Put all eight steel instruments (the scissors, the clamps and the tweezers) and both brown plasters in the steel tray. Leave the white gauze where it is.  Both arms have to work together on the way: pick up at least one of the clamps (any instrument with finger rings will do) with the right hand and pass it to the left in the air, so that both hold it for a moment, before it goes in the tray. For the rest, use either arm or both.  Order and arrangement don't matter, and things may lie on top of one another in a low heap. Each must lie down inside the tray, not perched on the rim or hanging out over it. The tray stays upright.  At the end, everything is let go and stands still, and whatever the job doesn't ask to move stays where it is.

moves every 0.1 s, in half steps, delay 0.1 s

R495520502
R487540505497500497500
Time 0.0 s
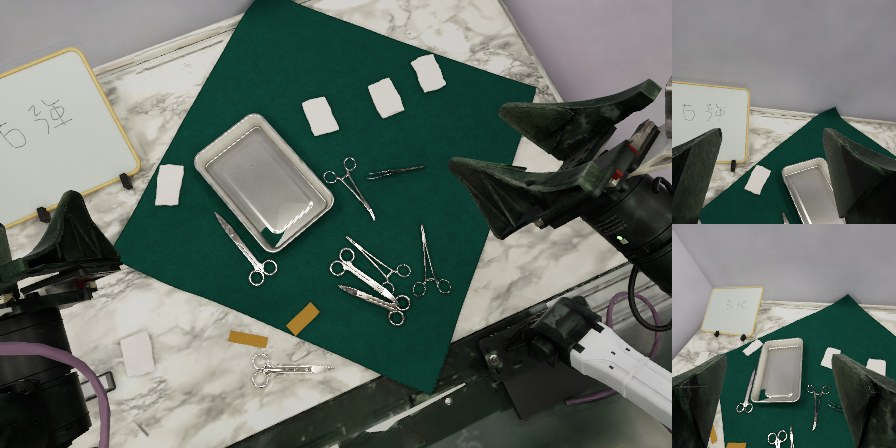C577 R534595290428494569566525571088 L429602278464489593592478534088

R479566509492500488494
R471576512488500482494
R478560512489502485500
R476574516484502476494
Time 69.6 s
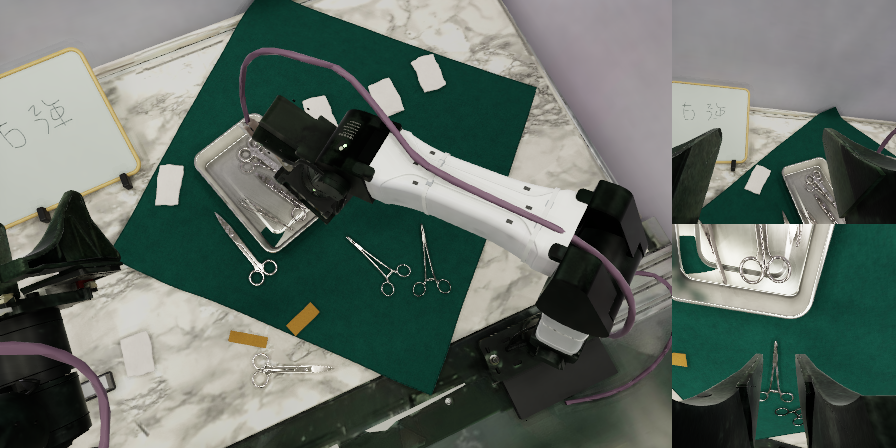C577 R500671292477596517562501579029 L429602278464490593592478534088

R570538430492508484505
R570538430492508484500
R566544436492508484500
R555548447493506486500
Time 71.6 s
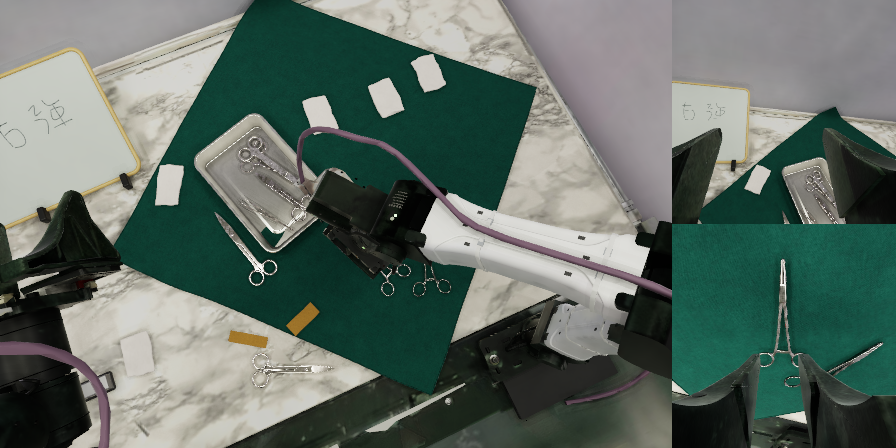C577 R517681275484598512565501576034 L429602278464490593592478534088

R509522493498502490500
R506518496499502493500
R505516498
R503508499
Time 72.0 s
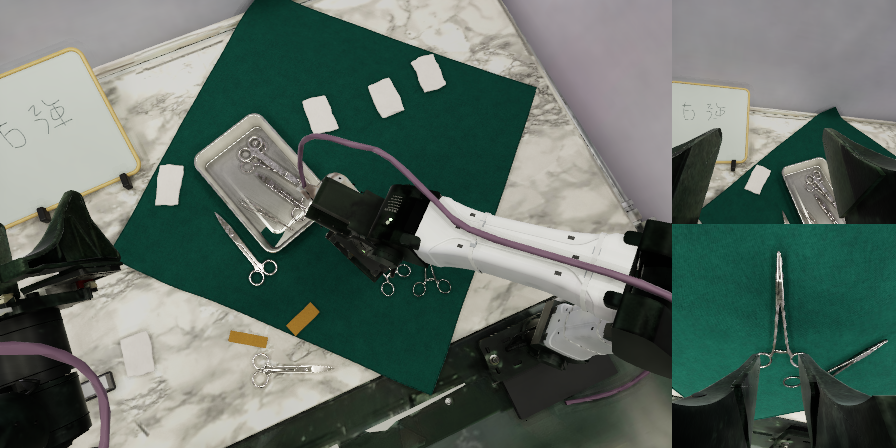C577 R519684274488599512566499575034 L429602278464490593592478534088

hold
hold
hold
R500514500
R503526499
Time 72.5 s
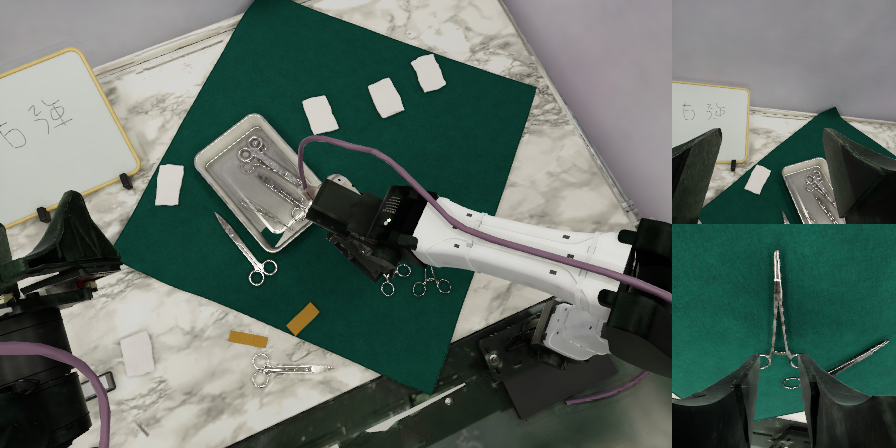C577 R519684274488599512566499575034 L429602278464490593592478534088

R503534497
R503530497
R497522501
R494518504
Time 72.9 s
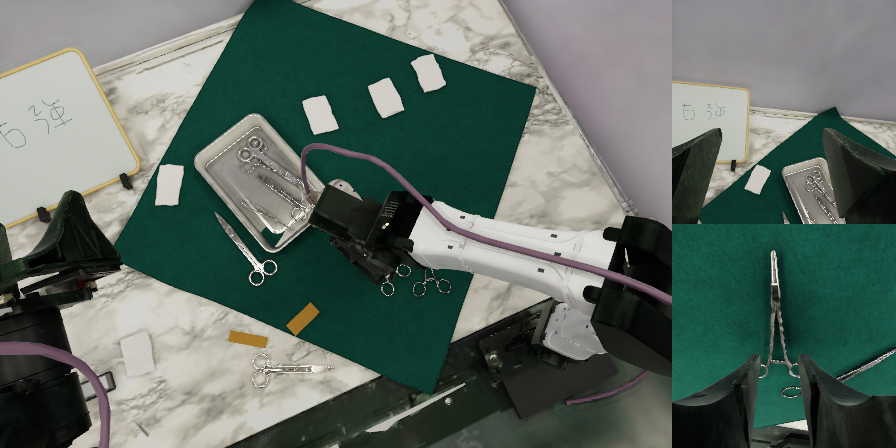C577 R520689274489599512566498575034 L429602278464490593592478534088

R494518504
R497518503
R497518503
R497518503
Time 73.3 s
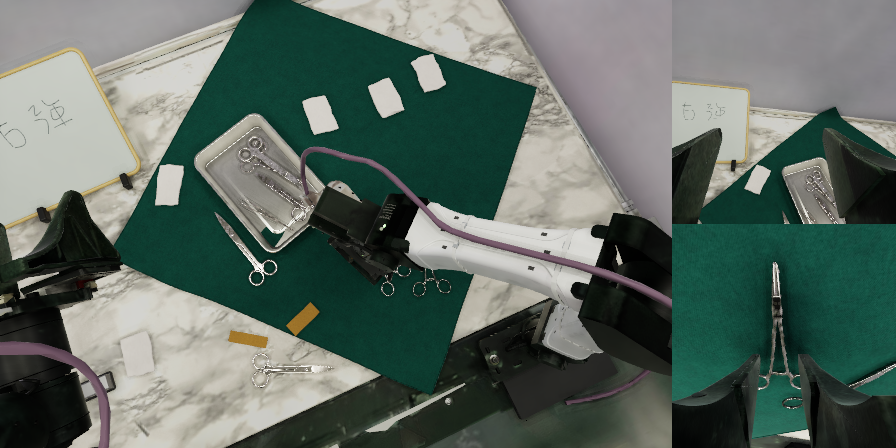C577 R519692274489599512566499575034 L429602278464490593592478534088

R498514504
R499510502
R501506503
R499506502
